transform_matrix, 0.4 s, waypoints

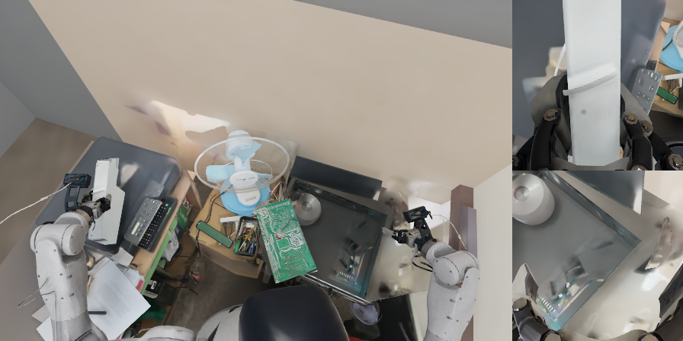R 452 -441 262, 73 33 -60, 38 -92 -5, 126. L 424 577 377, 77 7 -64, 9 -100 1, 42. Camera 66 57 1293, 48 2 -88, 7 -100 2
right matrix: 0.569 0.376 0.731 0.452 0.186 -0.925 0.332 -0.441 0.801 -0.053 -0.596 0.262; gripper: 0.126
left matrix: 0.634 0.089 0.768 0.424 0.061 -0.996 0.065 0.577 0.771 0.006 -0.637 0.377; gripper: 0.042

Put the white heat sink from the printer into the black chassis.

left matrix: 0.553 -0.169 0.816 0.437 -0.092 -0.986 -0.142 0.425 0.828 0.003 -0.561 0.391; gripper: 0.000
